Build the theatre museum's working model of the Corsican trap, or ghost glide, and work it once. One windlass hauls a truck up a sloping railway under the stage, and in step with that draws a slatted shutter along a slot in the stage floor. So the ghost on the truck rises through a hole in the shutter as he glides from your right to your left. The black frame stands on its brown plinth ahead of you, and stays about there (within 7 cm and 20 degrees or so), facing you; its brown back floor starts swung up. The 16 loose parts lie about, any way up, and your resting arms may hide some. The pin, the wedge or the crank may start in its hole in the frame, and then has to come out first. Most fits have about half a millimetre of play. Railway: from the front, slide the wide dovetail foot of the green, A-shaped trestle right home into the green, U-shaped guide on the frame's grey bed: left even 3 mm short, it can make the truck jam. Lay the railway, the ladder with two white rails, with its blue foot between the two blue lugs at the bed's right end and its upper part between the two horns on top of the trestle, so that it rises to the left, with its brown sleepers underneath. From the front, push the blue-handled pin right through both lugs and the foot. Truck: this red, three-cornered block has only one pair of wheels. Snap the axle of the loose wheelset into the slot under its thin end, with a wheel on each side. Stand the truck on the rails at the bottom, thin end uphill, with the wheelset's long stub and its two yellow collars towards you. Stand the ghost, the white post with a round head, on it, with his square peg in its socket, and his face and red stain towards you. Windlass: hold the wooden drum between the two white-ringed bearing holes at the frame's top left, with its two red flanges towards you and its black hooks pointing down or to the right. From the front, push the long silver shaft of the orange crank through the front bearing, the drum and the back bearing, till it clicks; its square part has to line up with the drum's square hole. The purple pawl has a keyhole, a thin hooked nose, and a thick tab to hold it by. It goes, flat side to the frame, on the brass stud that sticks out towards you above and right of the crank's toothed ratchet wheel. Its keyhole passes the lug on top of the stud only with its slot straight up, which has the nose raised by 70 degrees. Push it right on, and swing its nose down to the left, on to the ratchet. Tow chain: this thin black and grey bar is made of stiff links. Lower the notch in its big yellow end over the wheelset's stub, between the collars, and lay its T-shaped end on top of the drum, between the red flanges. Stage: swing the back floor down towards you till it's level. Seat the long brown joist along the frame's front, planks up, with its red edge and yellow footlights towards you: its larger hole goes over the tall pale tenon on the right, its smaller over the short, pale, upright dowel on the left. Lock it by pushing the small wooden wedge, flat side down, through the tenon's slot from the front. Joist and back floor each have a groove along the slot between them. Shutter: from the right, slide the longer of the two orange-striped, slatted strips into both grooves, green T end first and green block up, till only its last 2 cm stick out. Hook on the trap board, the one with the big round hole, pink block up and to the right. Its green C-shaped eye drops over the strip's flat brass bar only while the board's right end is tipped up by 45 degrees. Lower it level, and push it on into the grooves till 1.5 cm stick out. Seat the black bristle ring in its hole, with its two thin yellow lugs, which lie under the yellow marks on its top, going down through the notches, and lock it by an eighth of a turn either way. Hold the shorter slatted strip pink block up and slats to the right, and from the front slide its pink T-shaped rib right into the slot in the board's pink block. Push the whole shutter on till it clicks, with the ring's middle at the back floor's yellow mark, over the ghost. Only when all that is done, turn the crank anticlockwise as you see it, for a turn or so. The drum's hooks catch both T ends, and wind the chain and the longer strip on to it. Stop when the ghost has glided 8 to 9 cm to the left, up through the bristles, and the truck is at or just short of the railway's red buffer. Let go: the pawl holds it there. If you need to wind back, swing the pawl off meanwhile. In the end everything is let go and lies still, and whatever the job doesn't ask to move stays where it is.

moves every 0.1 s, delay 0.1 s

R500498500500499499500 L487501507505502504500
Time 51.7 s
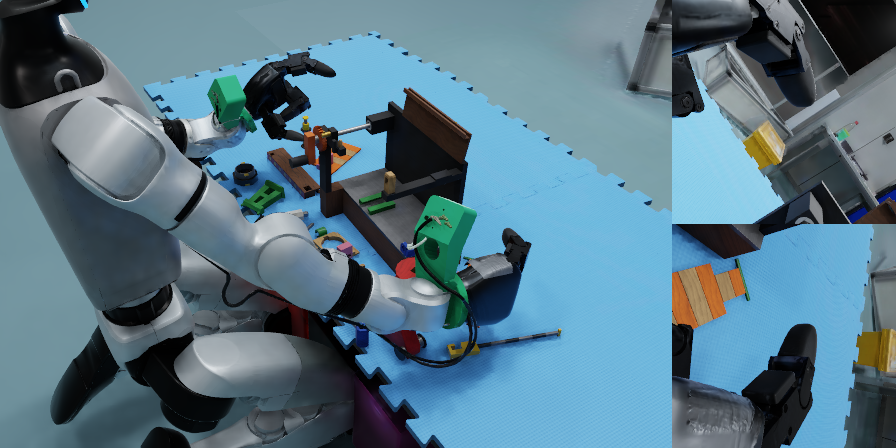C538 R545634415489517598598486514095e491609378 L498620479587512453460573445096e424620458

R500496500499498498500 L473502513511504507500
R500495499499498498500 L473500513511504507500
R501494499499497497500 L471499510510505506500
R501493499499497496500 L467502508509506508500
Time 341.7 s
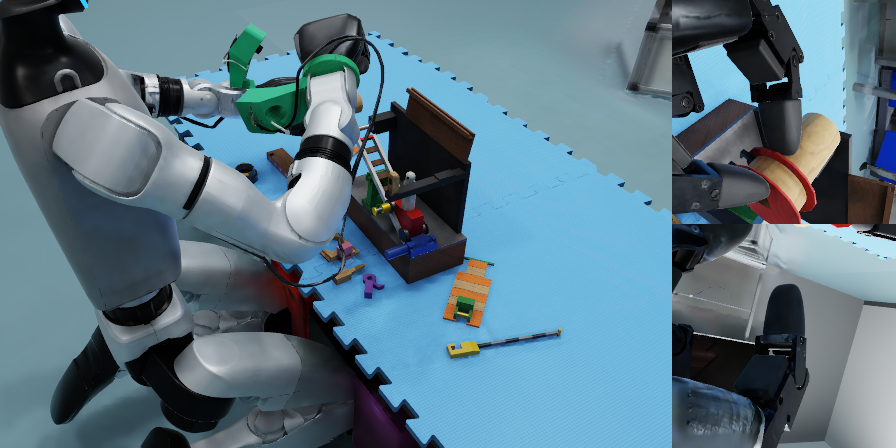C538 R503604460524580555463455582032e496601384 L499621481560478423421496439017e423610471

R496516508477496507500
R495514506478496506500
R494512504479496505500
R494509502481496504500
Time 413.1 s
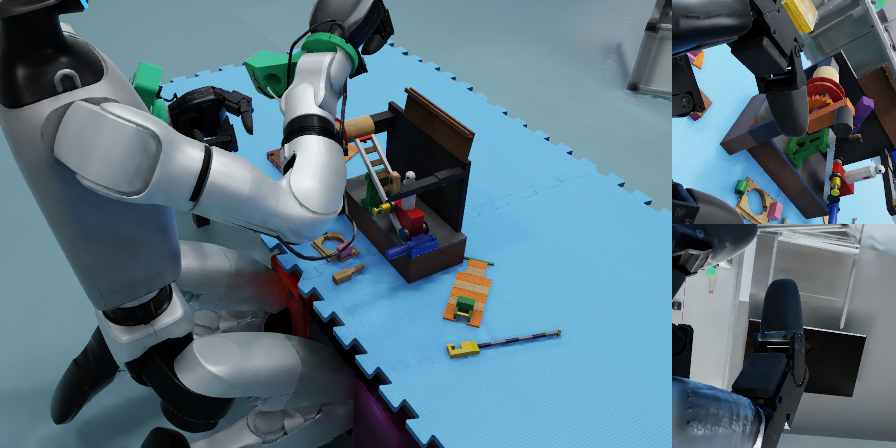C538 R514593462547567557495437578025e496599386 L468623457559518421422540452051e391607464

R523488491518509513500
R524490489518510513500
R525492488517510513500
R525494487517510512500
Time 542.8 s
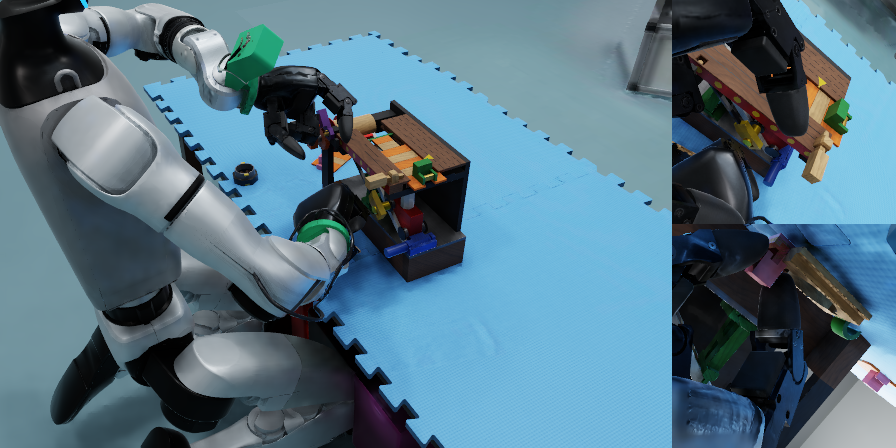C538 R509656434558575533460491591011e490608369 L502607428540548422409515462052e442589477

R500484485496496500493
R501488473492495499493
R500490466490494499493
R498494475492494500493
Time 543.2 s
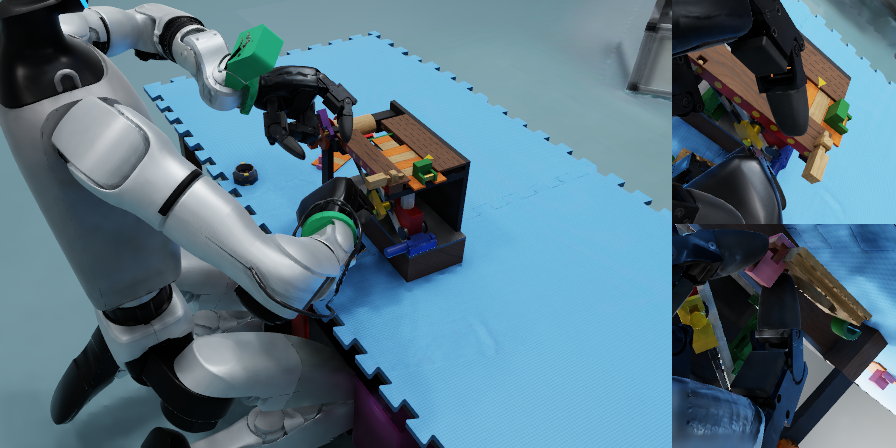C538 R512650425558576529456499590011e493601362 L502607428540548422409515462052e442589477

R498494474491494500493
R500492470490494499493
R504489463488495497493
R503488466487495497493
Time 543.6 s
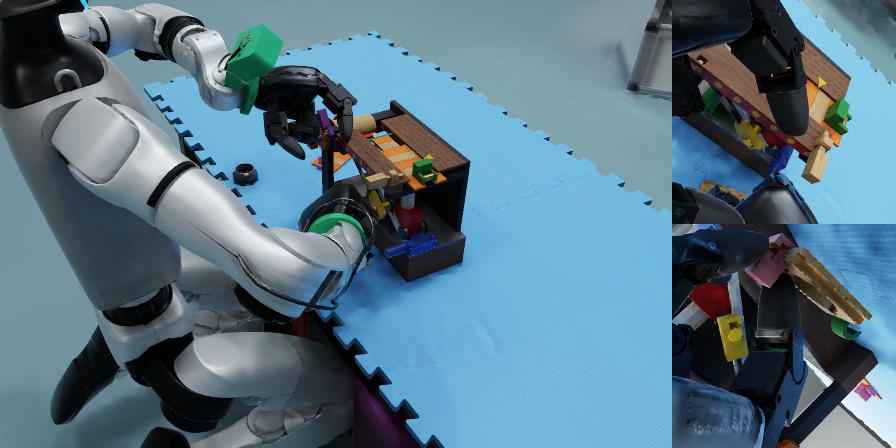C538 R513646414558578523451511587011e493593355 L502607428540548422409515462052e442589477

R506485471488496496493
R510484473487497495493
R514482479489498495493
R516482483490500495493
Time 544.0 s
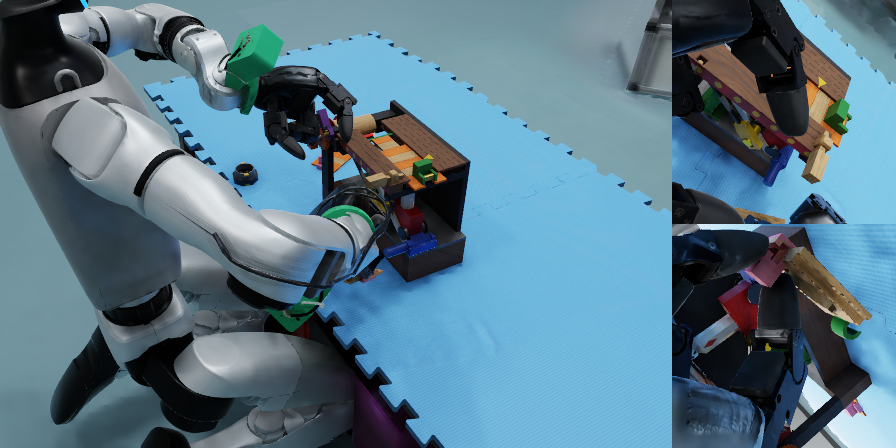C538 R517639405562577515449525582011e493584351 L502607428540548422409515462052e442589477

R521479488491502494493
R525476492491504493493
R529472496491506491493
R532469497491507490493
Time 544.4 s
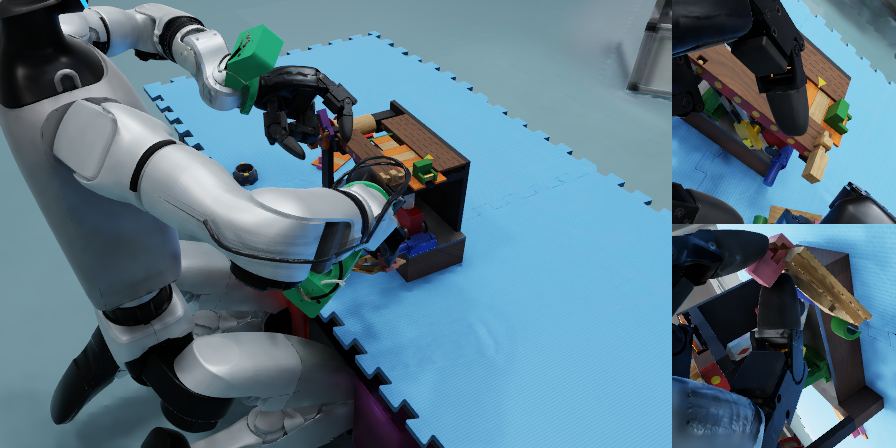C538 R524631403569572506453538579011e493579351 L502607428540548422409515462052e442589477

R531468500493508490493
R530468501494508491493
R527466505495508492493
R526463507495508491493
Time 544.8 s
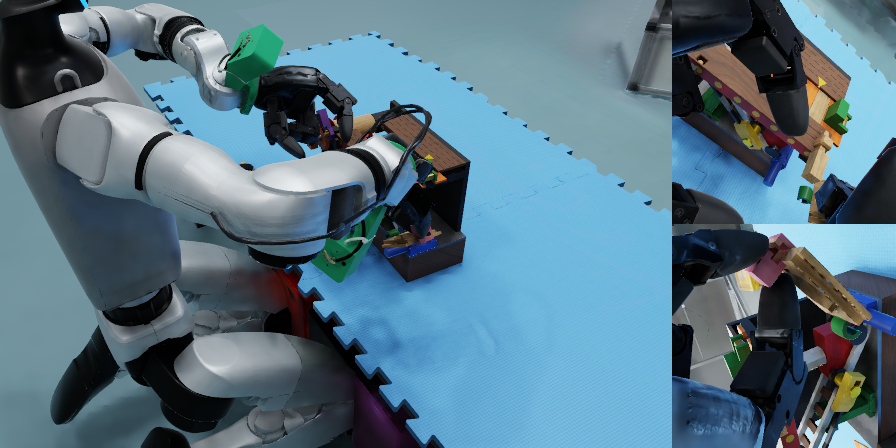C538 R533619404577564496463550578011e495575355 L502607428540548422409515462052e442589477

R522463508496508492493
R519465508497507493493
R514469509498506495493
R511472511499505496493
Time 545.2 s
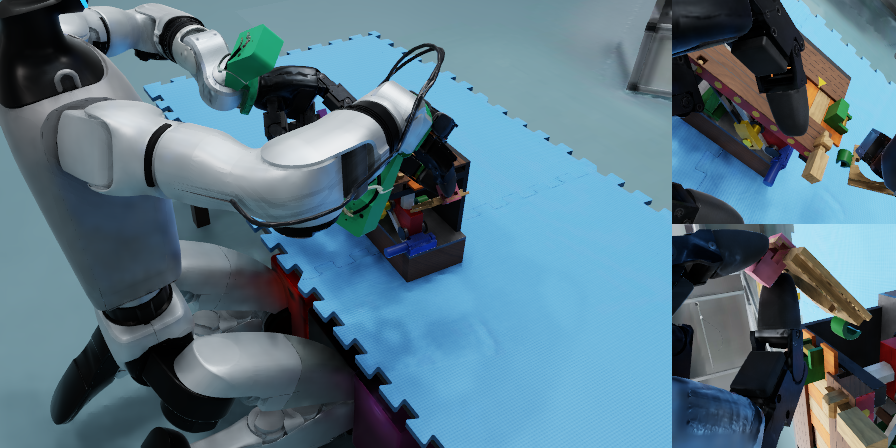C538 R539607408582556488472557577011e498571360 L502607428540548422409515462052e442589477

R507476512499504497493
R505478512500503498493
R504486507
R504492502
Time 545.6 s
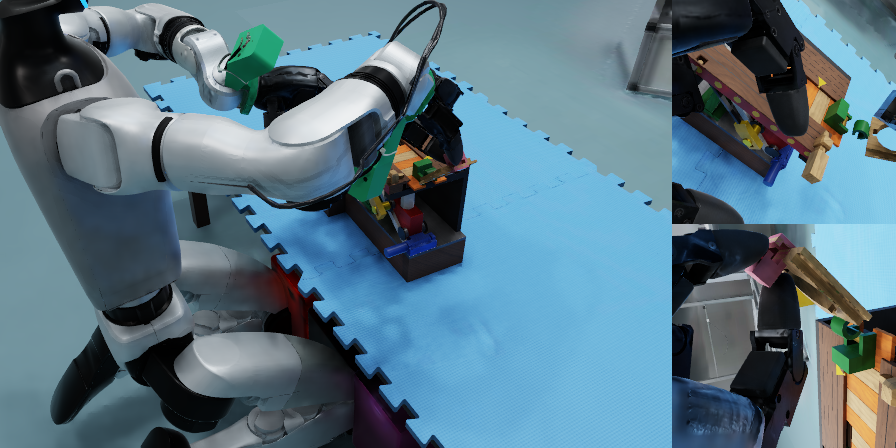C538 R540601413583554486475559577011e499569364 L502607428540548422409515462052e442589477

R503495499
R503495500
R503495501
R503495501
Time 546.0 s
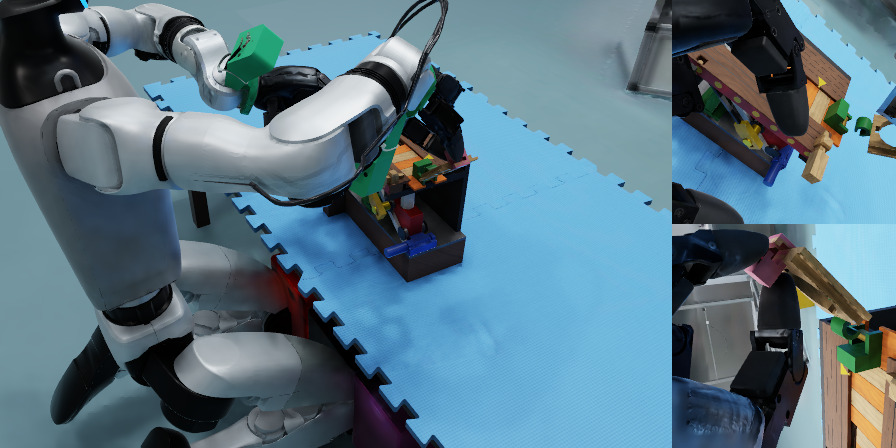C538 R541600413583554485475559577011e499569364 L502607428540548422409515462052e442589477

R502496500
R501498500
hold
hold
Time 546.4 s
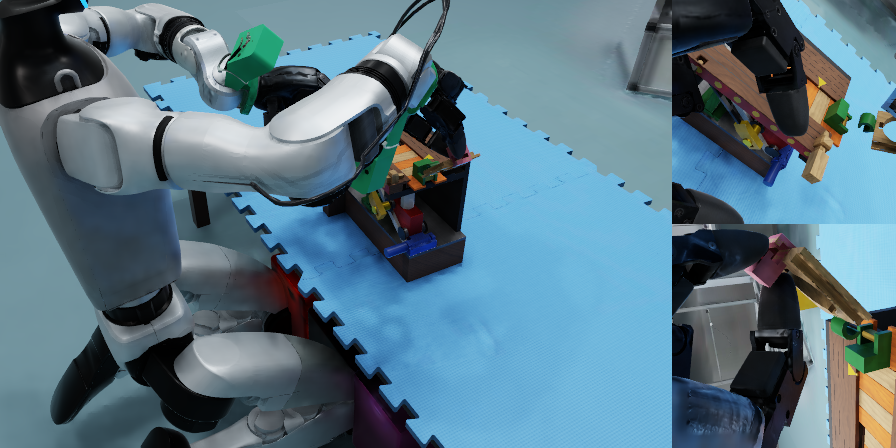C538 R541600413583554485476558578011e499569365 L502607428540548422409515462052e442589477

hold
R500500502
R499501504498501500493
R498503506
R497504506
R497506504
R497507504
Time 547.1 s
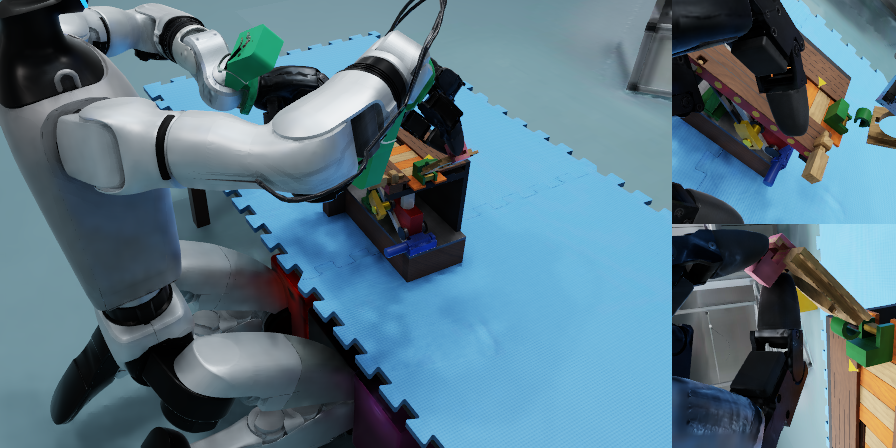C538 R541600415583553483478559577011e500569366 L502607428540548422409515462052e442589477

R497507503
R498506502
R499505500
R499504500
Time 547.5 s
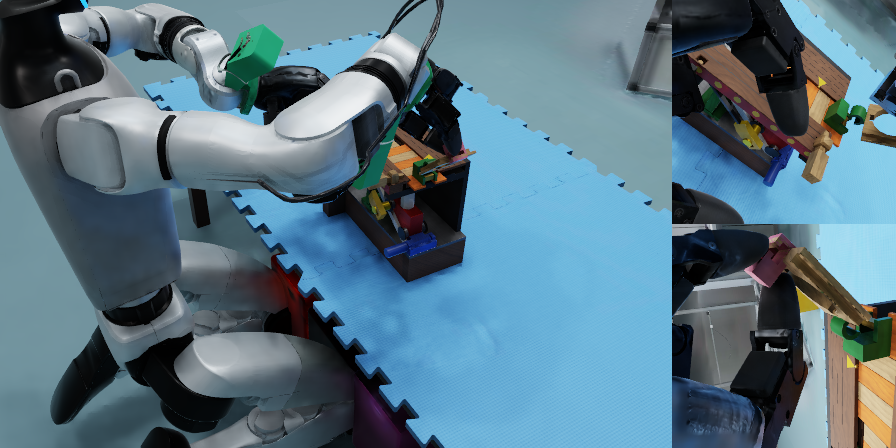C538 R540600416583553484478559577011e500569366 L502607428540548422409515462052e442589477

R499504500
R499504499
R499503499
hold
hold
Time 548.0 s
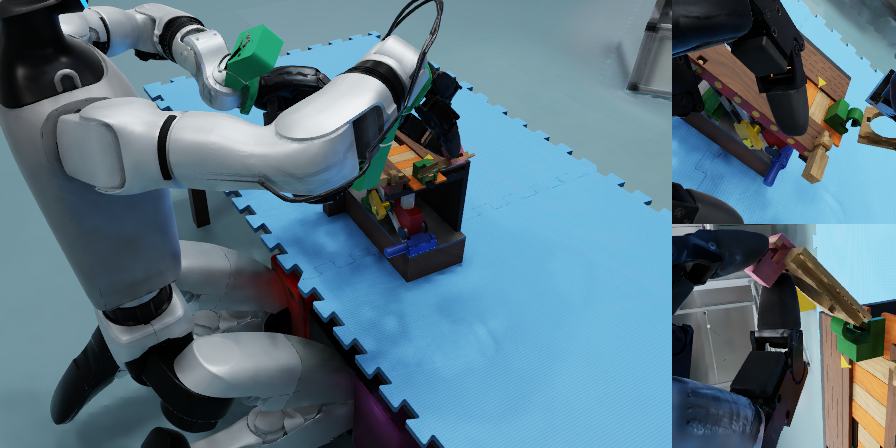C538 R540601416583553484477560577011e500569367 L502607428540548422409515462052e442589477

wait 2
R500502500
R500504500
R500505500
R501505500
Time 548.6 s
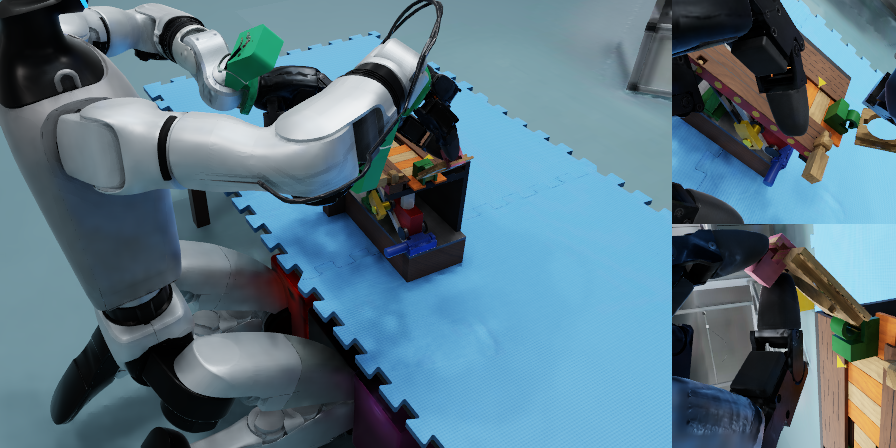C538 R540603415582554483477559577011e500570366 L502607428540548422409515462052e442589477

R501505501
R501505501
R500505501
R500505501
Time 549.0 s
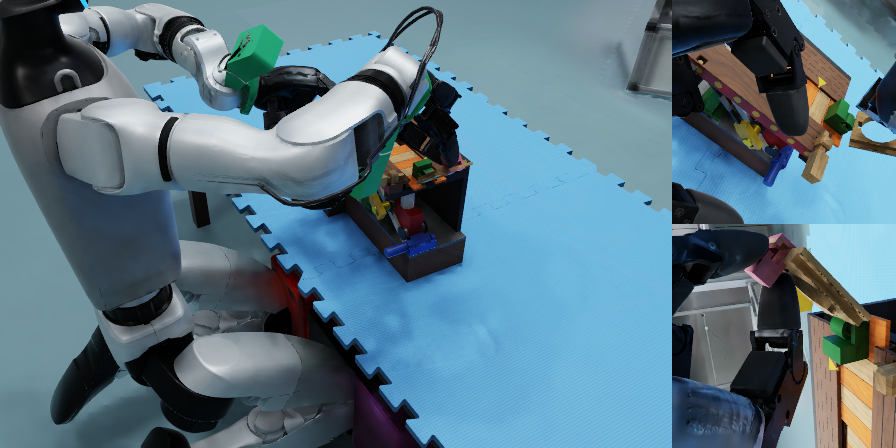C538 R540605415582554483477559577011e500571366 L502607428540548422409515462052e442589477

R500503501
hold
hold
hold
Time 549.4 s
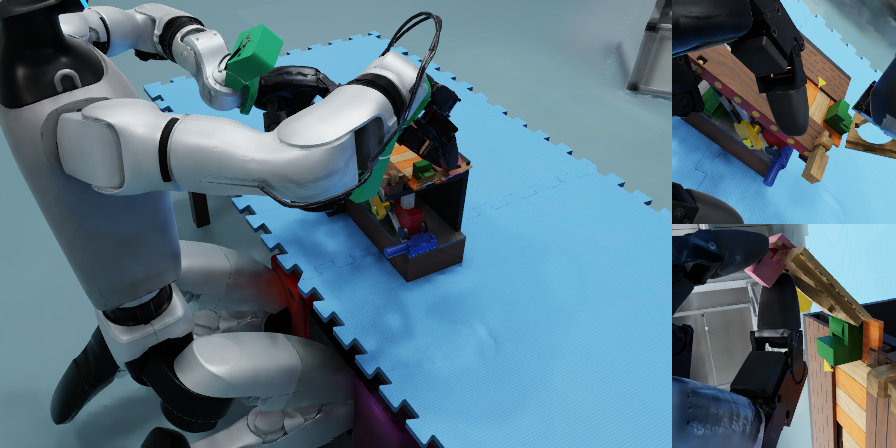C538 R540605415582554483477559577011e500571366 L502607428540548422409515462052e442589477

R502503498505499503493
R503505496511499506493
R503506495516499508493
R503506495516499509493
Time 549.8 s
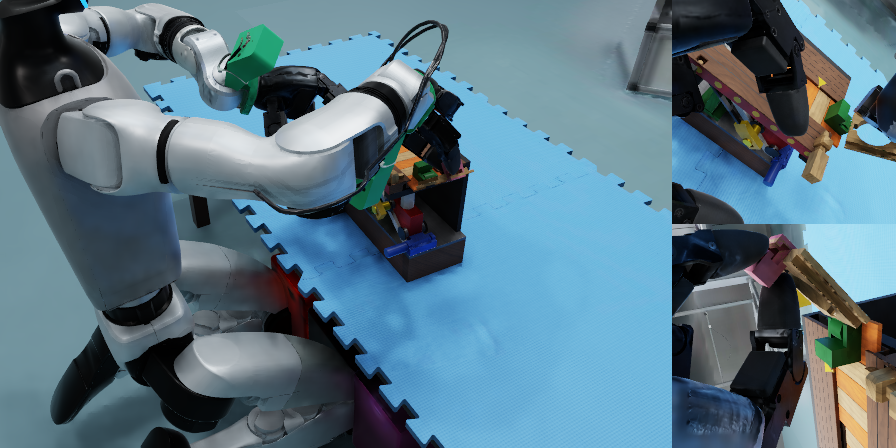C538 R541607414580559489474550582011e499573364 L502607428540548422409515462052e442589477

R503505497517499509493
R502505497517499509493
R502506497518499509493
R502506498518499509493
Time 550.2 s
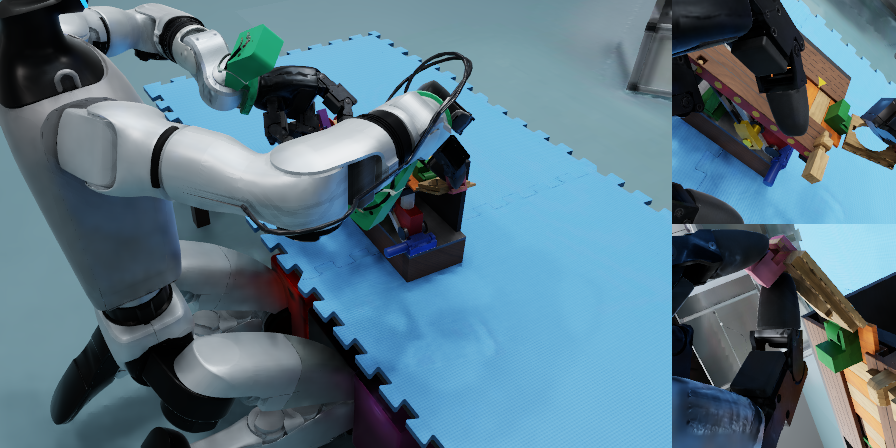C538 R542611412574568502469531590011e498575360 L502607428540548422409515462052e442589477

R502506499518500509493
R501505499517500509493
R501505499517500509493
R500504500516500509493
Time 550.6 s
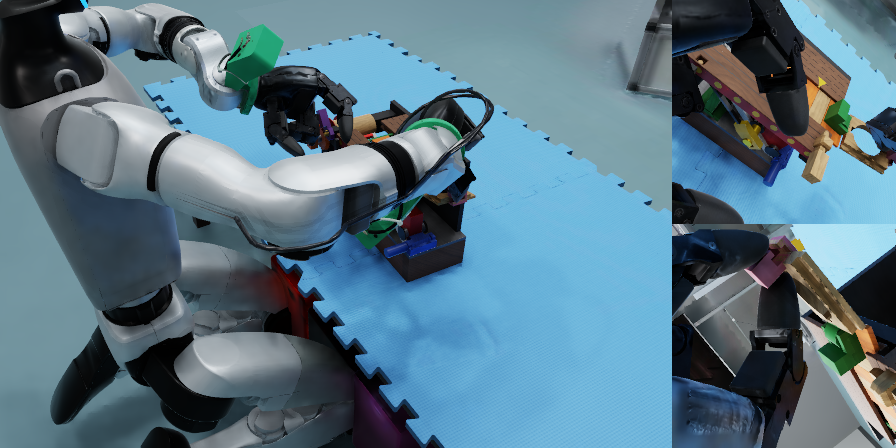C538 R542614411568572514467513593011e497578358 L502607428540548422409515462052e442589477

R501502500513500507493
R501502500513500507493
R501503500514500508493
R501502500512500507493
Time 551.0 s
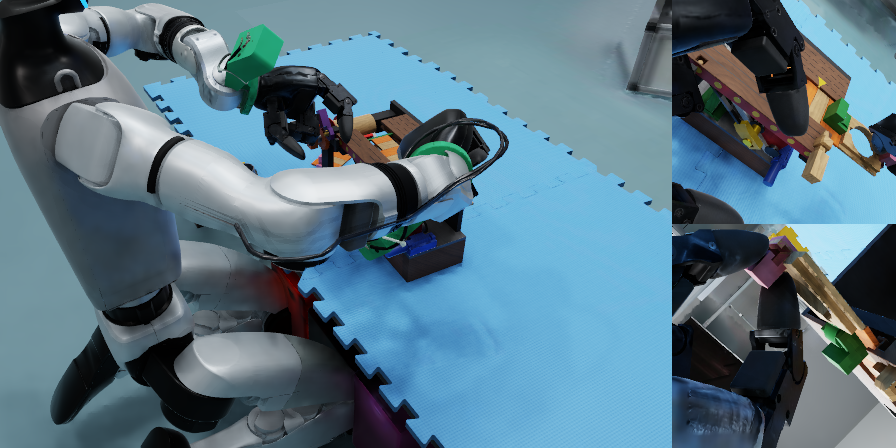C538 R542617410561575526466494594011e497581358 L502607428540548422409515462052e442589477

R501499500507500504493
R500497500504500502493
R500497500
R500497501
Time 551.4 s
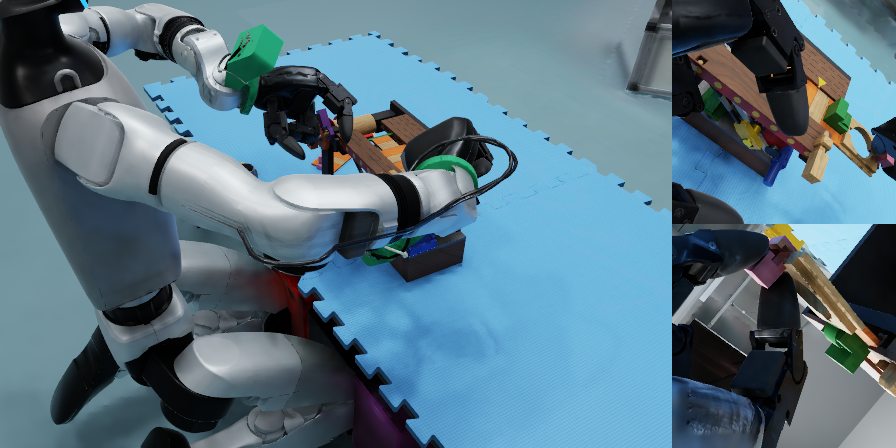C538 R542618410558576530466489593011e497582358 L502607428540548422409515462052e442589477

R500497501
R500497501
R500497501
R500497501
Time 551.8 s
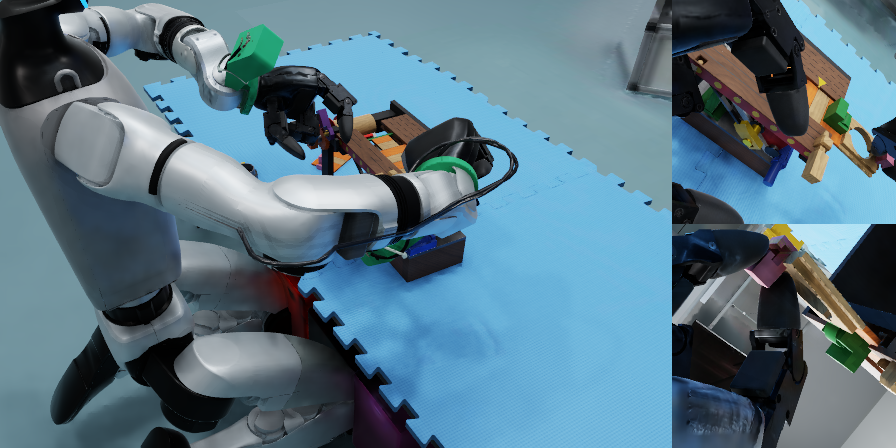C538 R542618410557576530467488594011e497582358 L502607428540548422409515462052e442589477

R500497501
R501498500
R501498500
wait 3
R500498502497499497493
R499497504495498495493
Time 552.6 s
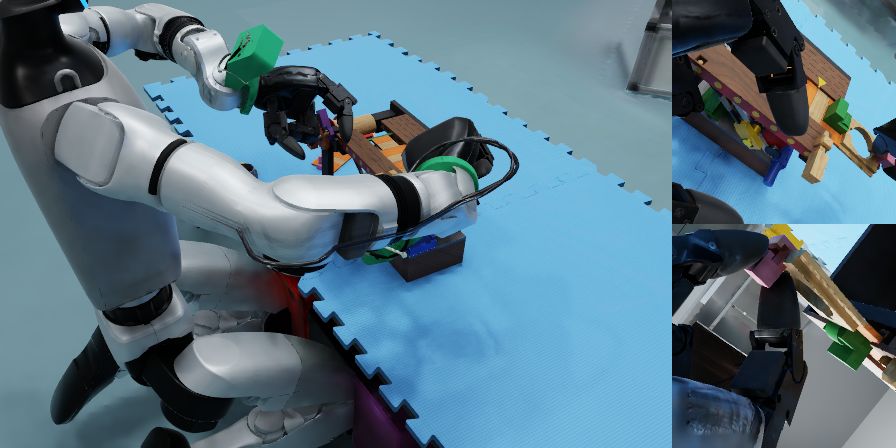C538 R542618410557576531467487594011e497582358 L502607428540548422409515462052e442589477

R498498507495498496493
R496499509497499497493
R496500509
R496500509
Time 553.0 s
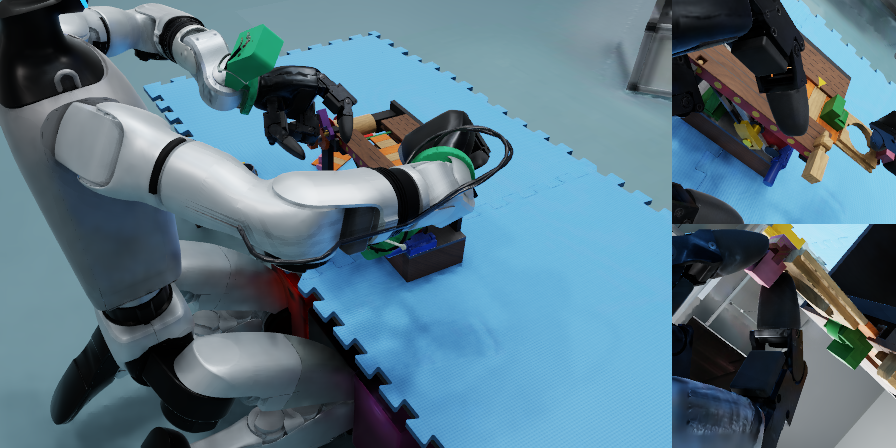C538 R542617412560575528465492594011e498581359 L502607428540548422409515462052e442589477

R496501509
R495501510
R496501507
R498501504
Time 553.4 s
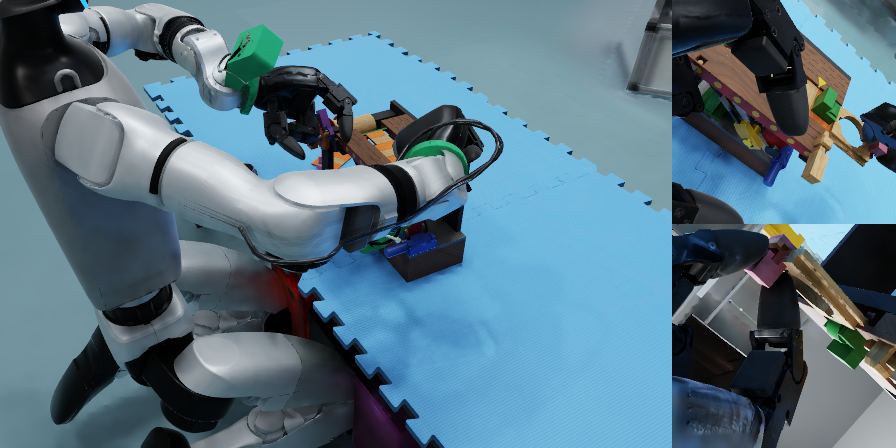C538 R541617415560575528465493594011e498582359 L502607428540548422409515462052e442589477

R499501503
R499501502
R499501502
R499501502
R499501502
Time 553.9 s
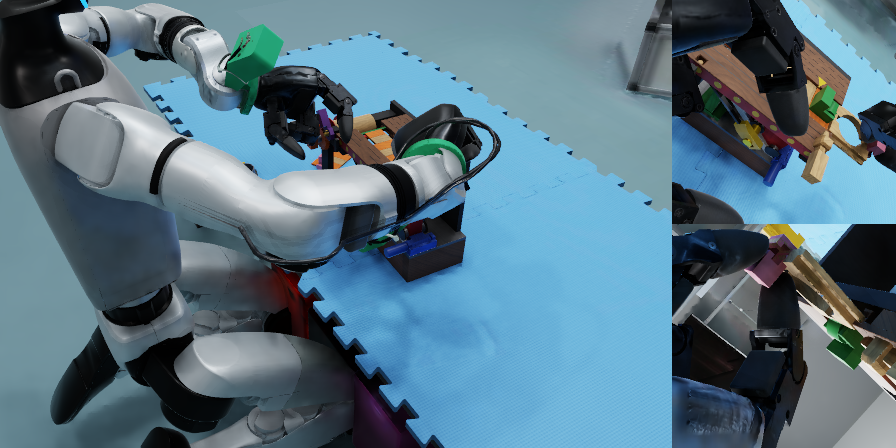C538 R540617415560575528465493594011e498582359 L502607428540548422409515462052e442589477

hold
hold
hold
hold
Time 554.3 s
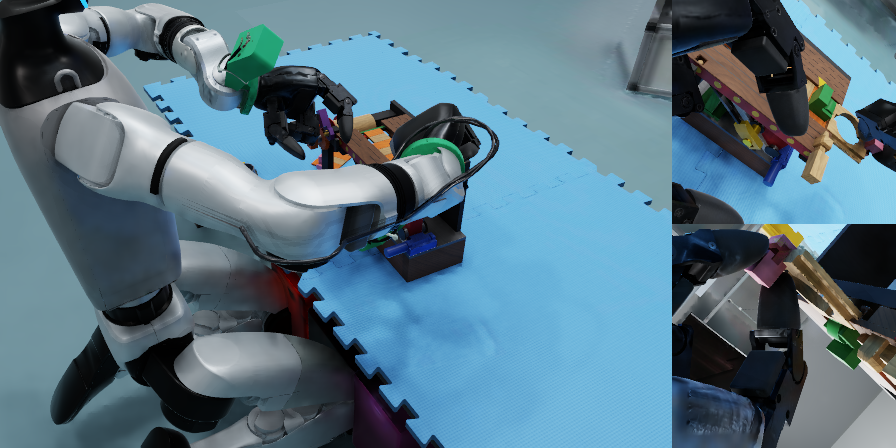C538 R540617416560575528465493593011e498582359 L502607428540548422409515462052e442589477

R498501503500500501493
R496501508
R494501511501500502493
R493500511
R494500510
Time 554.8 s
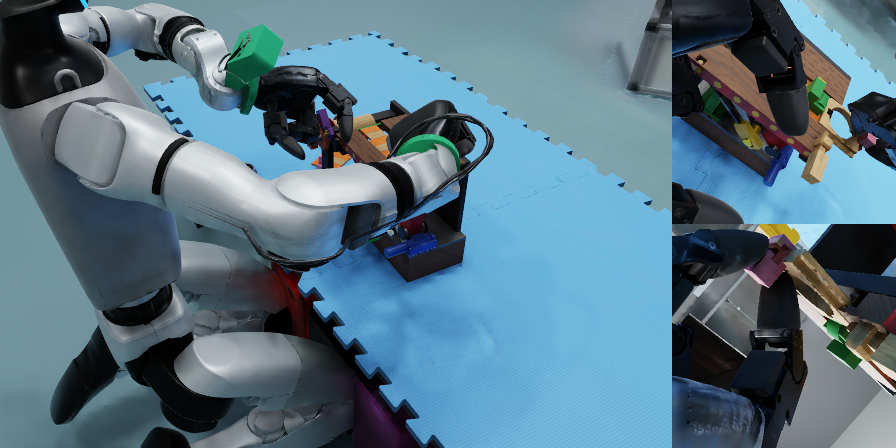C538 R539617419559575529465492593011e498582360 L502607428540548422409515462052e442589477

R494500510
R495500509
R496500508
R496500507
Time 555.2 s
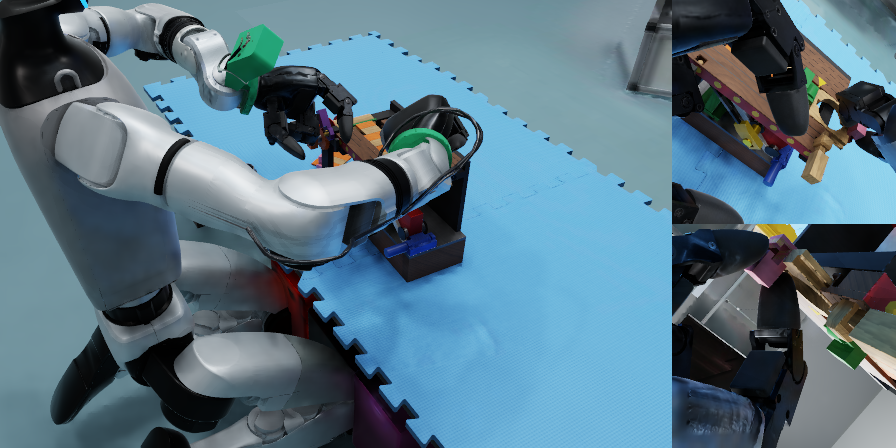C538 R537617422559576529465491593011e498583361 L502607428540548422409515462052e442589477

R495500508
R496500506
R497500504
hold
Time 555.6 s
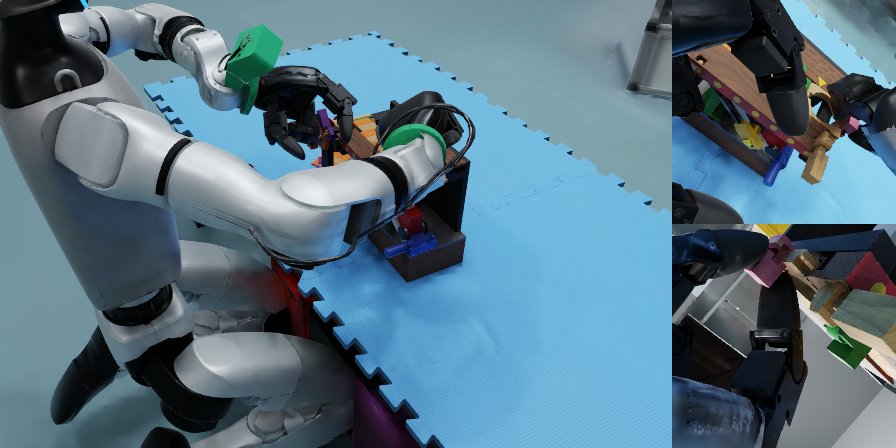C538 R536617424559575529466491593011e499583362 L502607428540548422409515462052e442589477

hold
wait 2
R499500500500500500514
R500500500500500500514
R500500500500500500510
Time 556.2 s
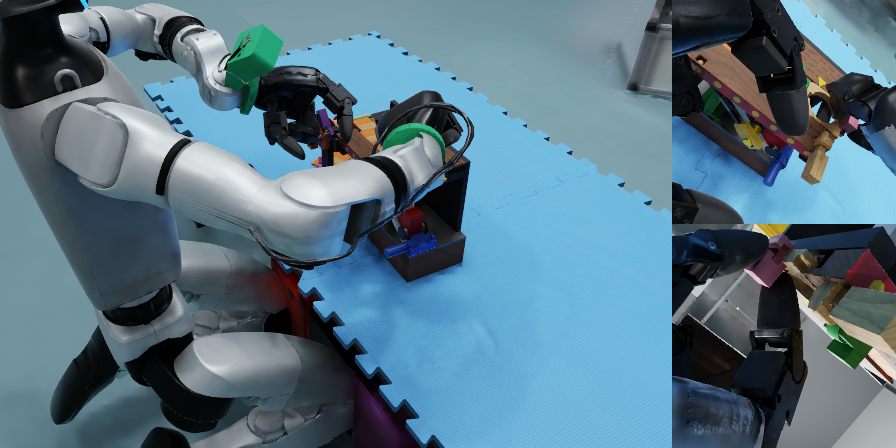C538 R536616424559575529465491593013e499583362 L502607428540548422409515462052e442589477

R500501499499500501506
R500502499499500501505
R500502499499500501505
R500502499499500500505
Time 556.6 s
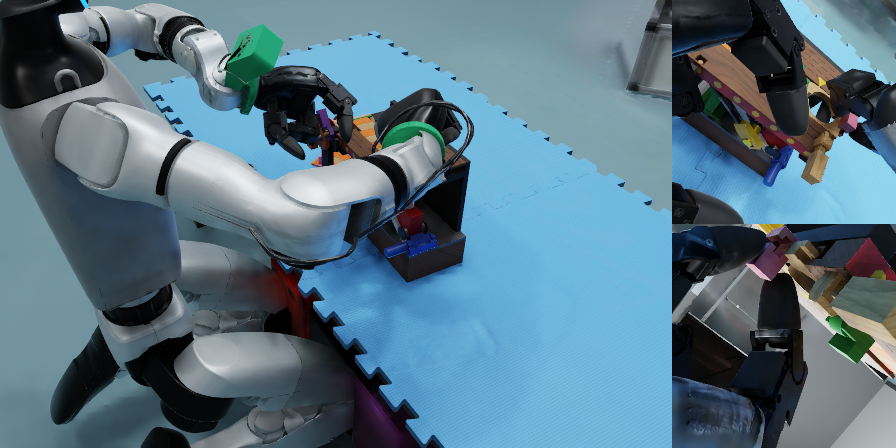C538 R536616424559575530465490593014e499583362 L502607428540548422409515462052e442589477

hold
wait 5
R498497498 L507492510496498495494
R495493497 L514484520493496491494
R492490497 L519478530492494487500
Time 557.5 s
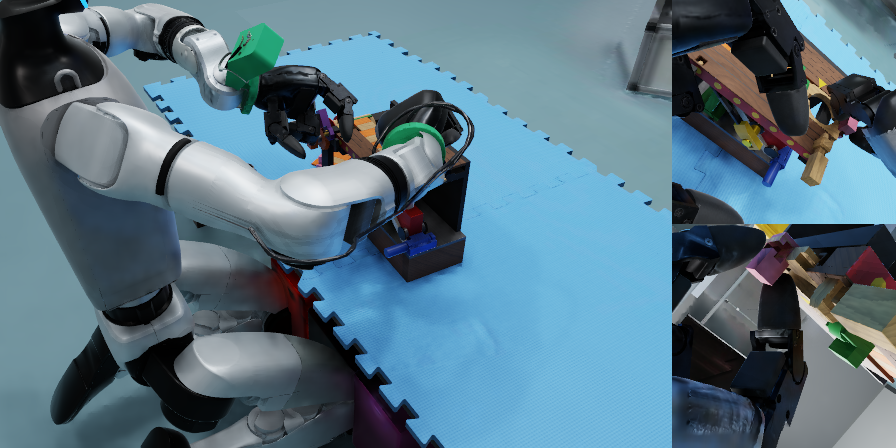C538 R535616423559576528466492594014e498583361 L504606431543544421410516459052e440589478

R491487499 L519476533493494485500
R494490500 L513483523495496489500
R497494501 L510485525497497489500
R499497501 L509487529498496489500
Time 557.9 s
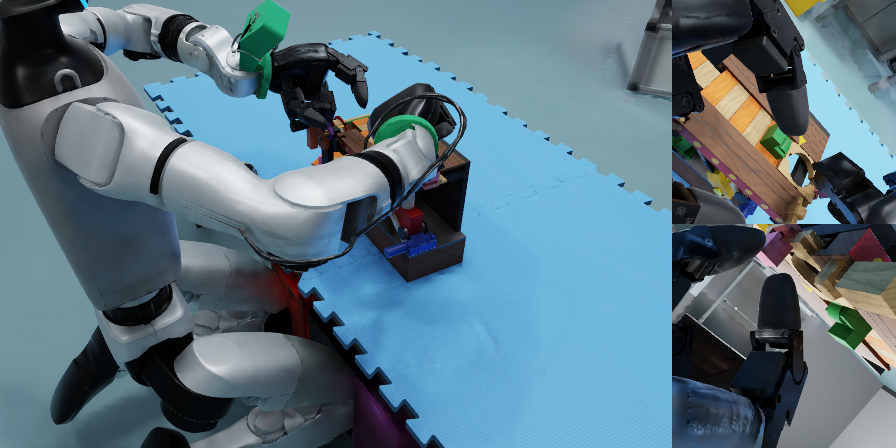C538 R533614422559576528465493593014e498581359 L508601439552533421415523453051e436589480

R500497501 L506490538500495489500
R500497501 L504493540501495490500
R500498501 L499499541504495492500
L496503540505495494500
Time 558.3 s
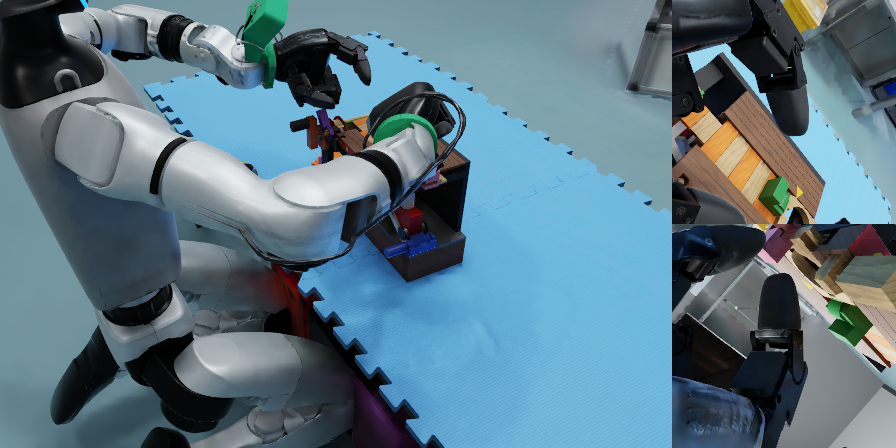C538 R533613423559576528465492593014e498581359 L510600452560527425420530448051e432590481

L494505535506496495500
L492508532506496497500
L489511532507496498500
L486517532508497501500
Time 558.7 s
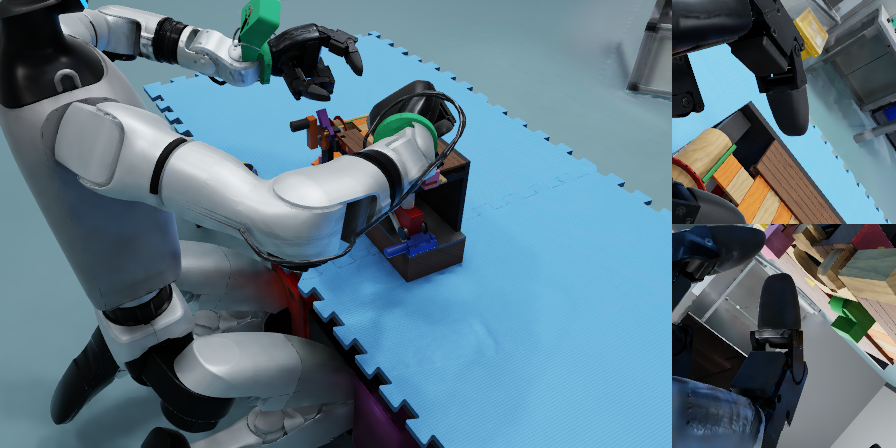C538 R533613423559576529465491593015e498581359 L507604466565530431425537445051e426591482

L485521530509498503500
L489516521507499503500
L487518519507499504500
L484523519507499506500
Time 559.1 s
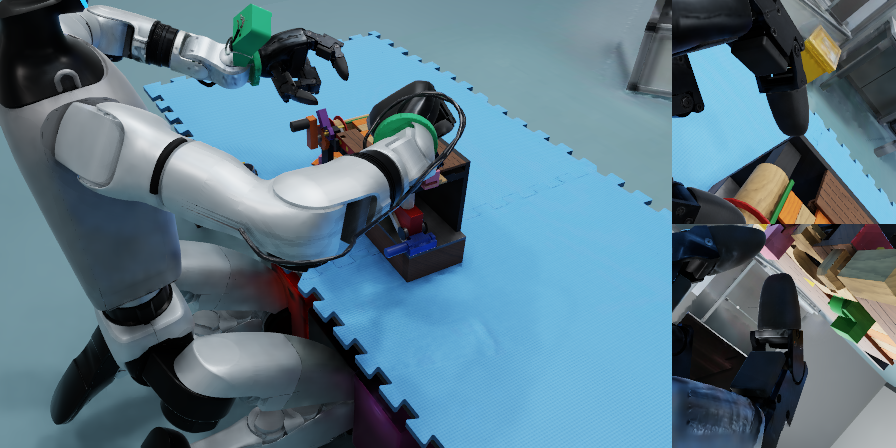C538 R533613423559576529465491593015e498581359 L503610474565538435424539447051e421591482

L481527521508498507500
L480528519508499509500
L478528518507500510500
L477529518507500511500
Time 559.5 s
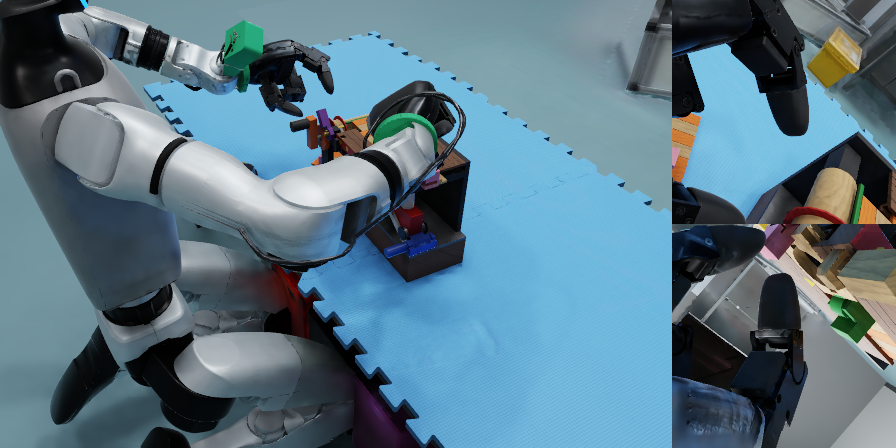C538 R533613423559576529465491593015e498581359 L497619480562549439422536449051e418591482

L476530517506500511500
L474530516506500512500
L474530515506500512500
L472529514505500513500
